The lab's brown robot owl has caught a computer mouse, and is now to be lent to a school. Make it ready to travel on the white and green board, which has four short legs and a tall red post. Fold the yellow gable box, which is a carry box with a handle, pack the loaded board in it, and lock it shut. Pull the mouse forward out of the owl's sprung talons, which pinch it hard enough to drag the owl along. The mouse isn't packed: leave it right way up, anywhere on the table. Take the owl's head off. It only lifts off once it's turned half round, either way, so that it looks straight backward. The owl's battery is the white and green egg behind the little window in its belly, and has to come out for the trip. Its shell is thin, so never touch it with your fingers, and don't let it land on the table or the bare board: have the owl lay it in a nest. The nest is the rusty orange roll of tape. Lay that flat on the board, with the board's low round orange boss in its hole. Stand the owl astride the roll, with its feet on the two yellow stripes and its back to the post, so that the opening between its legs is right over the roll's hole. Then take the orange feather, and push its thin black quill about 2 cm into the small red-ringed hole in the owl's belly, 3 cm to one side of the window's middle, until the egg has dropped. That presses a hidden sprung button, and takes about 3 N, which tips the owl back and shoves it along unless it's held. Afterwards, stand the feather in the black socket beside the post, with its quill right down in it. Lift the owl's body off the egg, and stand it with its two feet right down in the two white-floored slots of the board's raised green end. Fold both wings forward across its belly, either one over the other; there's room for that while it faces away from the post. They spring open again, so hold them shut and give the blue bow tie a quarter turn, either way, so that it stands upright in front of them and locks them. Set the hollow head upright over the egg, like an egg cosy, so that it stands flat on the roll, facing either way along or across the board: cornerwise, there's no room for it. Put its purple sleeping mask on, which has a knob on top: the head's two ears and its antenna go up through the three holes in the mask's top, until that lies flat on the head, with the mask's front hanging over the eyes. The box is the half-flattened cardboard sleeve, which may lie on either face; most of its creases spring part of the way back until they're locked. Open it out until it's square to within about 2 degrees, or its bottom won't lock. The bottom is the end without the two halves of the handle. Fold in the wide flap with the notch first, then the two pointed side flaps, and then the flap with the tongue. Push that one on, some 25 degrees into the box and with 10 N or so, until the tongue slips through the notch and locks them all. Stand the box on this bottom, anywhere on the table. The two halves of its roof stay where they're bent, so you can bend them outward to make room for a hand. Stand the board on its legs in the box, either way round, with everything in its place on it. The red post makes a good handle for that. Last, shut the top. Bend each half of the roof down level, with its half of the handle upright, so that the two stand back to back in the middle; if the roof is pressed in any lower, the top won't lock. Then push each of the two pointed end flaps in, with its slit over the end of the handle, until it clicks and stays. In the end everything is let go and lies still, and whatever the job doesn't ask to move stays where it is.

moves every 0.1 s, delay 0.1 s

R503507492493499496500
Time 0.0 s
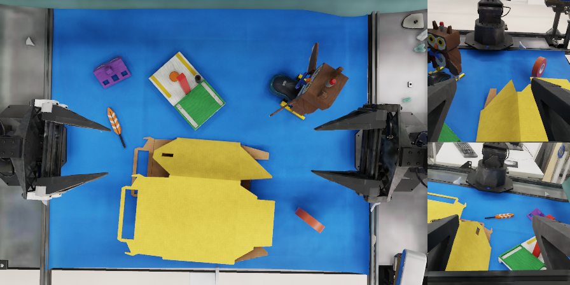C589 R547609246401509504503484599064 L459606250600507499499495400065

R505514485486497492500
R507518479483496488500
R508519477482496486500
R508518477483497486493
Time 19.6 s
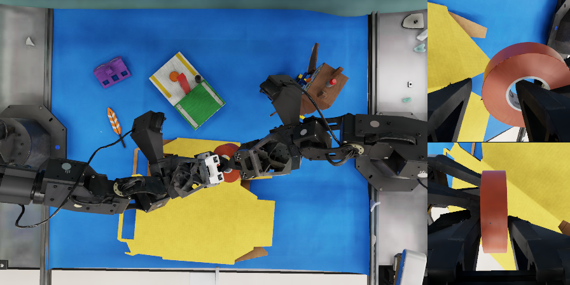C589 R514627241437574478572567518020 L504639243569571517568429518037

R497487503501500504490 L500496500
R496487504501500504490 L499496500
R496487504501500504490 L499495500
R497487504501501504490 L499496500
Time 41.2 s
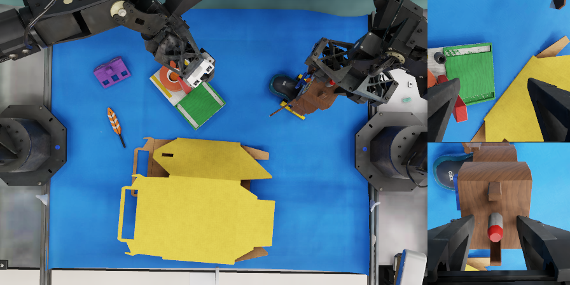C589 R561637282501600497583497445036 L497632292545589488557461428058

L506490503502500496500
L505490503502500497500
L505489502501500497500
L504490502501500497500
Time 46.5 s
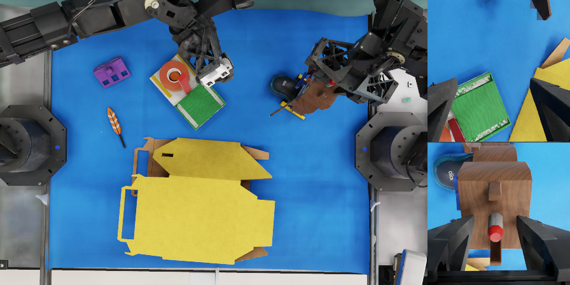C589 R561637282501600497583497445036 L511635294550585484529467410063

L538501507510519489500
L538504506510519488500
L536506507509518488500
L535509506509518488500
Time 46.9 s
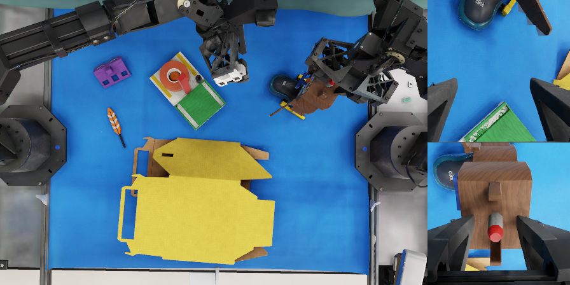C589 R561637282501600497583497445036 L523641296553583480503475403063

L534511507510518488500
L532514506510518488500
L531516505510518488500
L522506504506511491500
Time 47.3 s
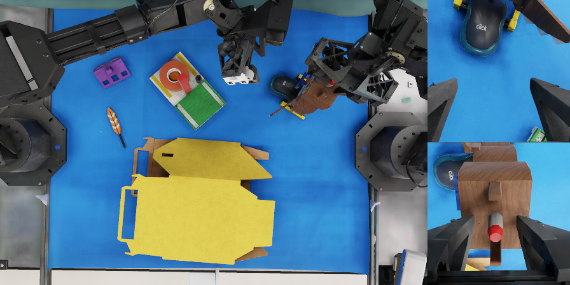C589 R561637282501600497583497445036 L532651297555580476477487404063

L518507503505510492500
L516507503506511491500
L515509504506511492500
L512501504504507493500
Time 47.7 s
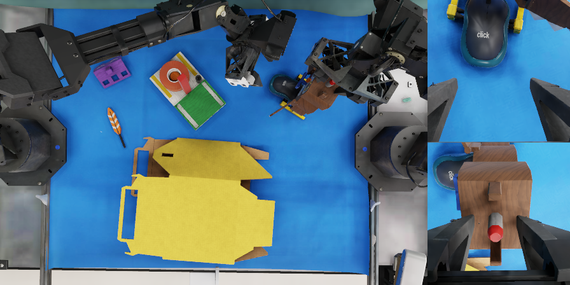C589 R561637282501600497583497445036 L537660296556578472462494408063

L512497502503504494500
L514494501502503494500
L514494501502502494500
L513492500502502494500
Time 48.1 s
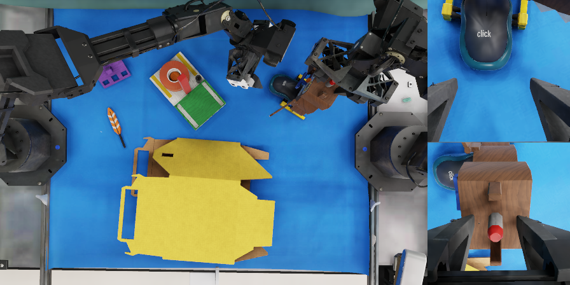C589 R561637282501600497583497445036 L539666296555578471457497410063

L512490499502501495500
L512488500502501495500
L512489500502501495500
L511490501502501495500
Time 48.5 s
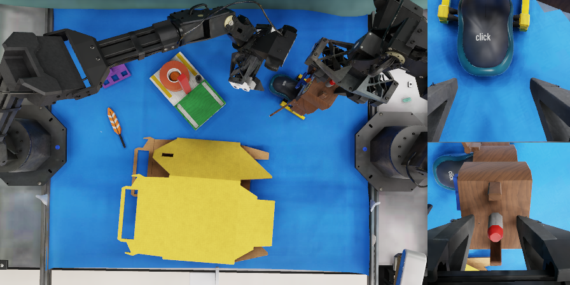C589 R561637282501600497583497445036 L540669295555578470455498411063

L511487501502501495500
L509484502501501495500
L509482502501501495500
L508481502501500495500
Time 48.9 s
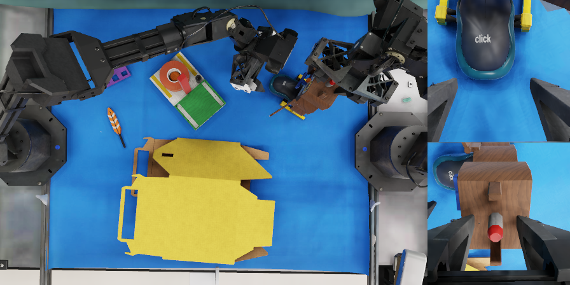C589 R561637282501600497583497445036 L541671295555578470454499411063

L507481502501500495500
L507481502501500495500
L507480502501500495500
L506481502501500496500
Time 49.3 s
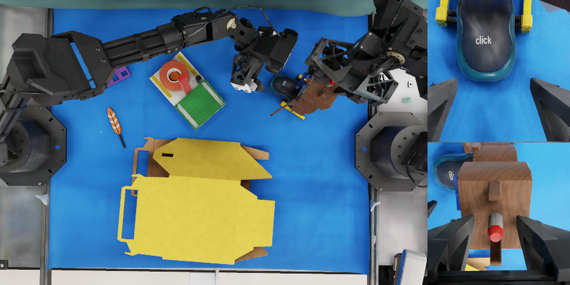C589 R561637282501600497583497445036 L542671295556577470454499411063

L507481503501500496500
L506482502501500496500
L507481503501500496500
L506482502501500496500
L507481503501500495500
L507482502501499496500
L507481503501499496500
L515482501501501496500
L523483500500502495500
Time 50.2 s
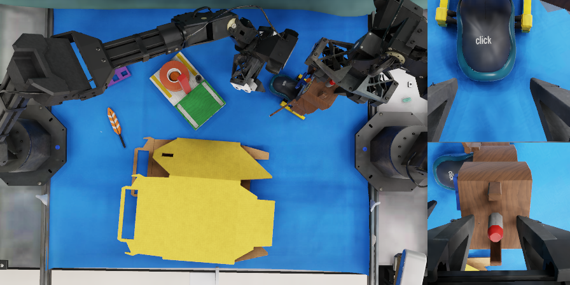C589 R561637282501600497583497445036 L542671295555578470453499412063

L521482499500502495500
L520483498501502495500
L518486498501501496500
L515485499501500496500
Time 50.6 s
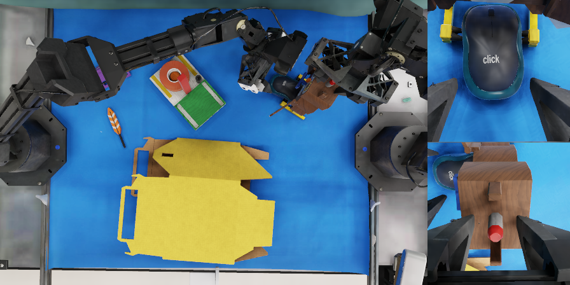C589 R561637282501600497583497445036 L547672294555577469451499413063

L513485499501500496500
L513485499500500496500
L512485500500500496500
L512485500501499495500
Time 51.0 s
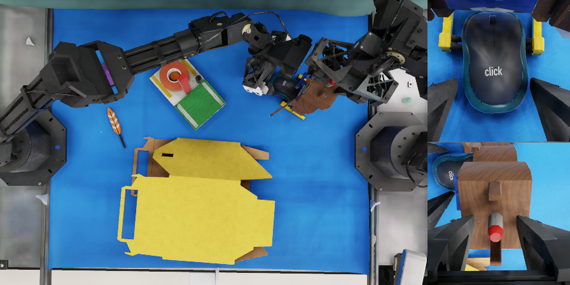C589 R561637282501600497583497445036 L549674293555578468451499413063

L512485499501500495500
L513485498501500495500
L511484499501500496500
L509481500501499496500
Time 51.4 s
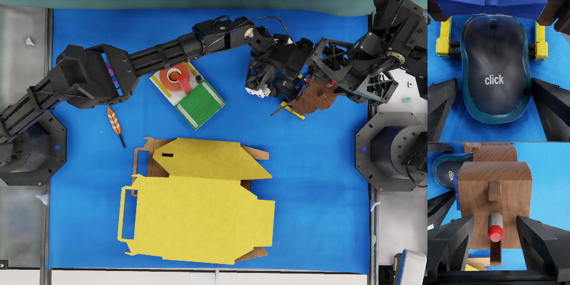C589 R561637282501600497583497445036 L551676292555578469451500413063

L508479501500499495500
L508478502500499495500
L507478503500499495500
L507479501500500496500
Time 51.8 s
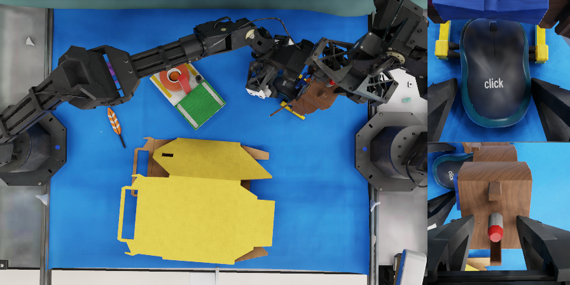C589 R561637282501600497583497445036 L551677292555578469451499413063

L507479501500500496500
L507479502501500495500
L506479502501499495500
L507479502501499495500
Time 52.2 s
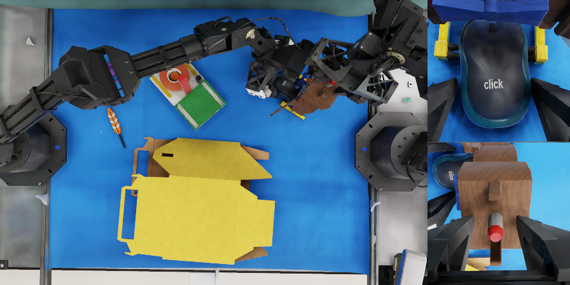C589 R561637282501600497583497445036 L551677292555578468451499413063

L506478502501500495500
L505478502501500496500
L506477502501500496500
L506476502501500495500
L500500500500500500500
L500500500
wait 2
L501494500
L501492500
R500500501500501501465 L501491500500500499460
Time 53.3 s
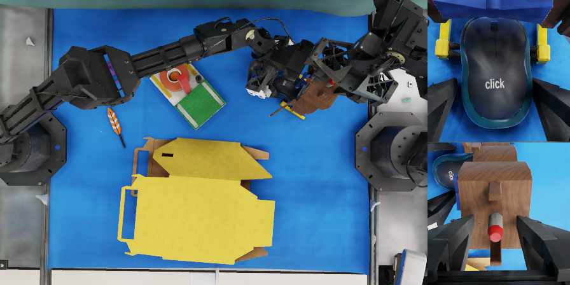C589 R561637282501600497583497445036 L552677292555578469451499413063

R500500501500501501465 L501492500500500500460
R501500500500501500479 L501491500500500499460
R501500500500500500490 L501492500500500499460
R501500500500500500490 L501492498500500499460
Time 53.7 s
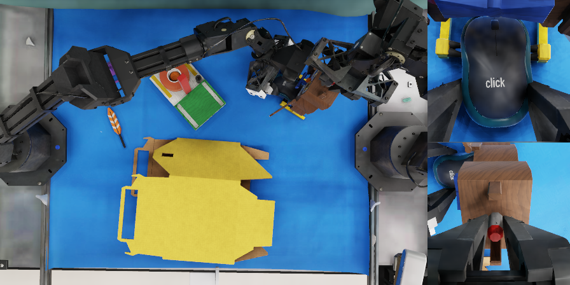C589 R561637282501600497583497445011 L551677292554578469451499413048

R501500500500500500490 L501492500500500499460
R501503500 L502491499
R501505500 L501492499
R501505500 L497491503
R501504499 L492490506
R501505499 L488489509
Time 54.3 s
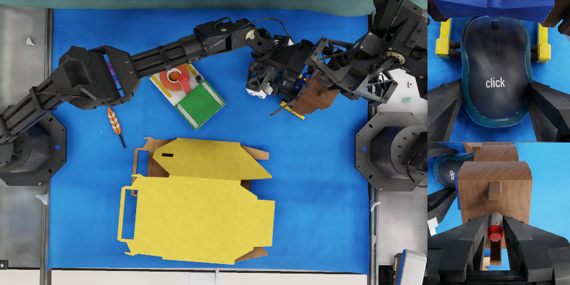C589 R560637282501600497583498445011 L551677292555578469452499413048

R503505499 L486489511
R504504500 L483489514
R504505500 L483489516
R505505500 L485488516
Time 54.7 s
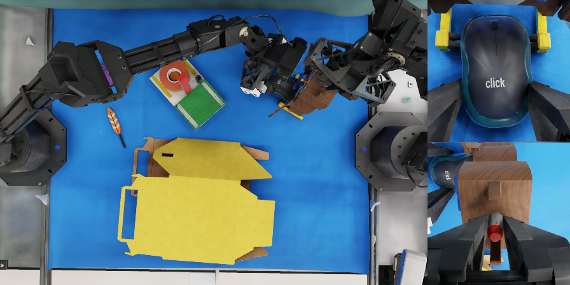C589 R560637282499600497584499445011 L547677293555578468451499413048

R505505500 L487488515
R505505500 L488488515
R505505500 L488489514
R505505500 L490490514
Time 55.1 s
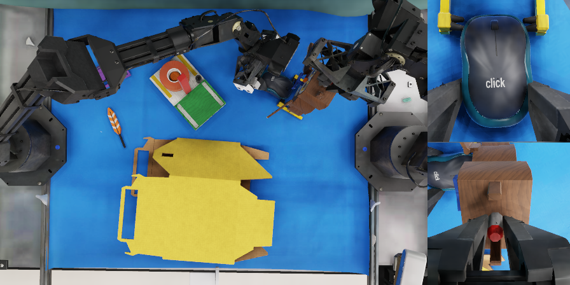C589 R559637282499600497584500445011 L543677295554578468451498413048

R506505500 L490490514
R505505500 L490489516
R505504500 L493489516
R505504501 L495489514
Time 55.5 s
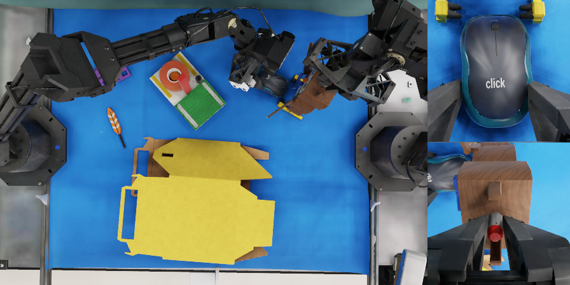C589 R559637282499600497584500445011 L541677296553578467450498414048

R505504500 L497489513
R505504500 L497490512
R505504500 L497489512
R505504500 L498489512
R505504500 L498489512
R505504500 L498489512
R505504500 L498489512
R505504501 L498489512
R505504500 L498489511
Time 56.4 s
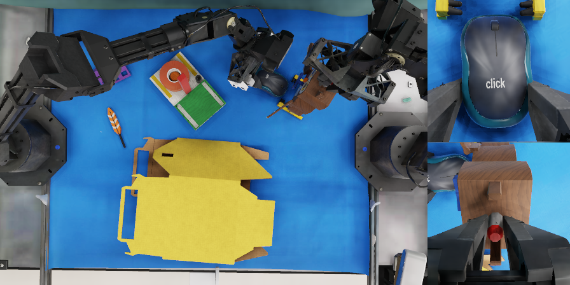C589 R559637282499600497584500445011 L540677297553578467450498413048

R505504500 L499491509
R505504500 L501491504
R505504500 L503491499
R505504501 L504490497
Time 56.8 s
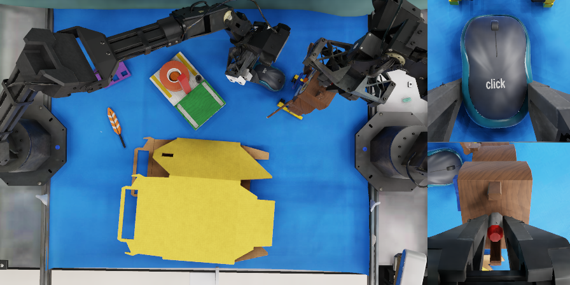C589 R559637282499600497584500445011 L539677300553578469451498413048

R505504501 L504491497
R505504500 L504491497
R505504500 L504491498
R505504500 L504491497
R505504500 L504491498
R505504500 L504491497
R505504501 L504491497
R505504500 L504491498
R505504501 L504490496
R505504500 L504491498
R505504500 L504491497
R505502500 L504491496500501498517
R505499500 L504490498500501498517
R505500501500478498490 L496480501500501498515
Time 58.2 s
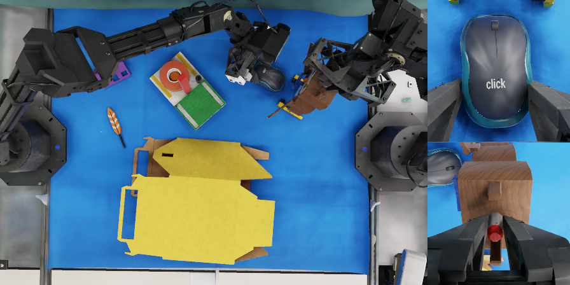C589 R560637281499600497584499445011 L539677300553578468451498413055

R504500501500456498490 L489470507
R502499501500447499490 L487457508503502498500
R501500501500448500490 L489447507505503497500
R500499501500461501490 L495453501505504497500
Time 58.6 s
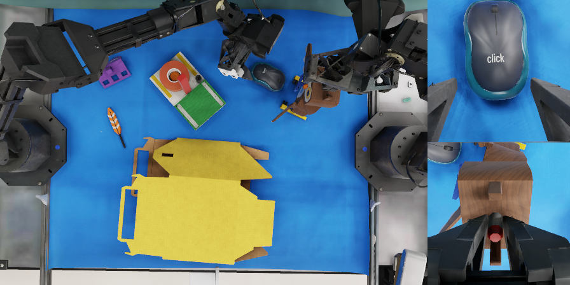C589 R561637280502600498600497494011 L533672304552580469451498413064

R499499501500464501490 L495453494506505498492
R499499501500462501490 L493452490507506499492
R499499500500462501490 L492450488507507500495
R499499500500461501490 L490451485507507501493
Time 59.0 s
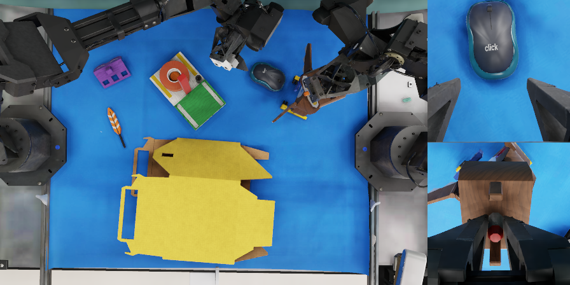C589 R562637280503600499590497544011 L529659305550582472447503416057

R498499500500459501490 L486453482508507502494
R497499500500460501490 L485455480507506502500
R498499499500460501490 L483456479507506502494
R497499499499459501490 L480458479507506502494
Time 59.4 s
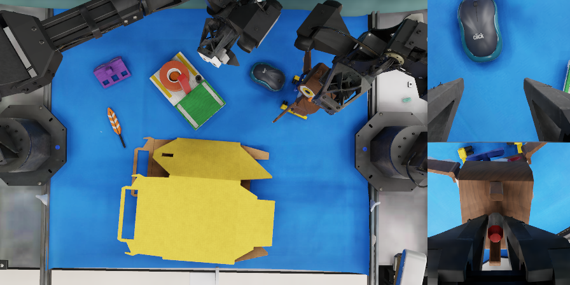C589 R563637280504600501557497582011 L522647302544587477441508419051

R497499498499461501490 L479461480507505503500
R497499498499460502490 L478462479507505503493
R497499498499459502490 L476464477507505504494
R497499498499461501490 L477466478507505503500
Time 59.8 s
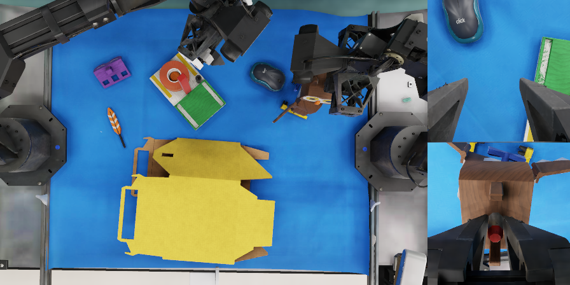C589 R565637281503600502508497600011 L513636298537591482437511423043

R497499497499461501490 L475469478507505504495
R497499497499459502490 L474471477507505505500
R497499496499460501490 L473473478507504506500
R497499496499453502490 L471479477509505509500
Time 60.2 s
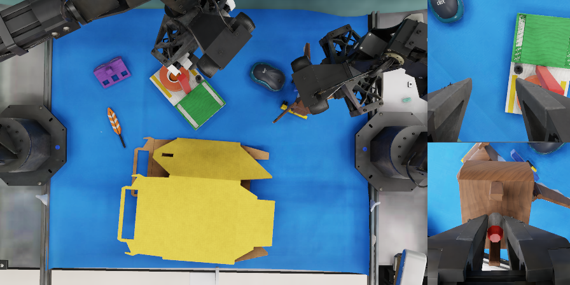C589 R565637282501600503457498590011 L502627294530595489433513426037

R497499496498448501490 L469486477510506512500
R497499495498463501490 L479491481507505509500
R497499496498484501490 L487504484505505511500
R498499496498496501490 L491513487505504513500
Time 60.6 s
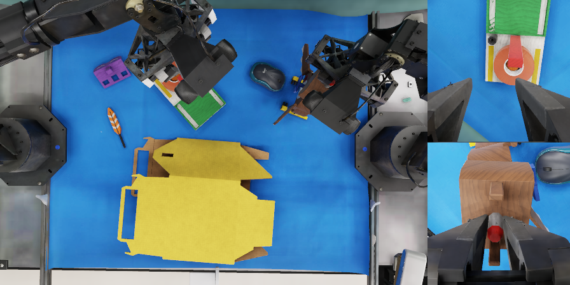C589 R565637283500600503418498557011 L492624289517599498429511431037

R498499496 L494515489504504512500
R498499496 L499518490502503508500
R497499496 L502519492500502505500
R497499495 L504518493500502504500
